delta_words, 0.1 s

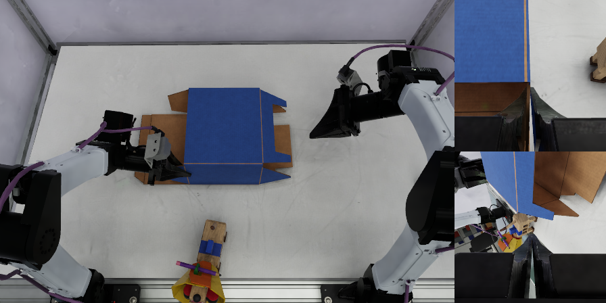R 192 698 373, -82 56 12, 56 82 3, 0. L -108 787 312, 97 25 -4, -3 -5 -100, 3. Camera 869, -1 91 42, 100 1 0

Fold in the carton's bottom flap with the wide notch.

R left 9 up 3 near 14 tipnear 4 ccw 1 tipleft 6 L left 2 up 2 tipaway 1 close 3
